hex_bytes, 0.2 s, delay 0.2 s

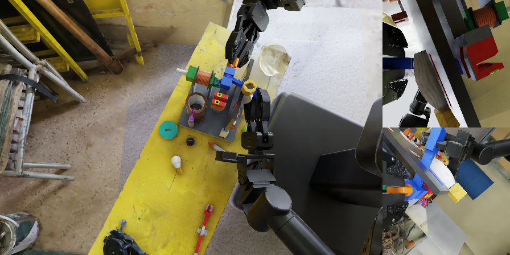R 120 708 332, -41 10 -91, -63 -75 20, 10. L 189 750 250, 1 -13 99, 37 -92 -13, 18. Camera 913, 0 98 20, 100 0 0

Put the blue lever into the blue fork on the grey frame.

7FC80480284A7F59C1FFF800800800800800800FFF
